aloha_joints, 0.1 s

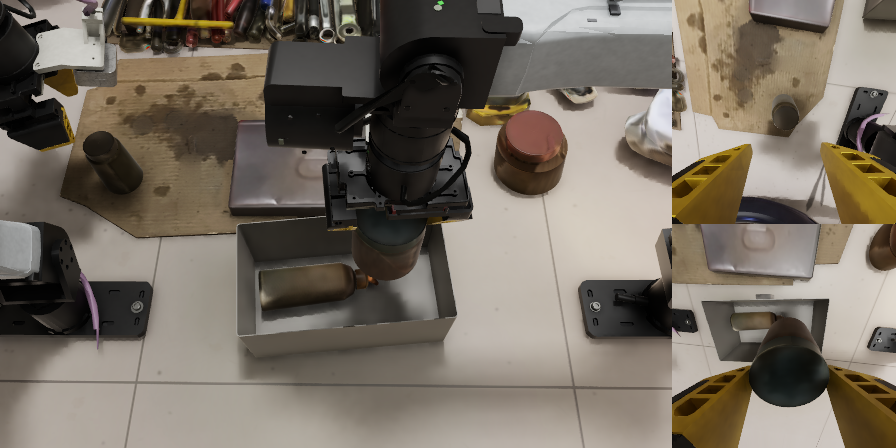R joints 88 101 103 -88 4 83, 19 -29 206, 7 6 -100, 10 -99 -5, 68. L joints 3 70 63 -82 10 83, 186 341 158, 2 -17 -99, -98 -18 1, 69. Camera -258 -6 707, 47 5 -88, 2 -100 -5
[0.052, 1.229, 1.102, -1.433, 0.172, 1.441, 0.73, 1.544, 1.771, 1.806, -1.540, 0.066, 1.445, 0.72]

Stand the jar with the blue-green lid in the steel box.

[0.052, 1.229, 1.102, -1.433, 0.171, 1.441, 0.74, 1.568, 1.761, 1.791, -1.539, 0.087, 1.486, 0.28]
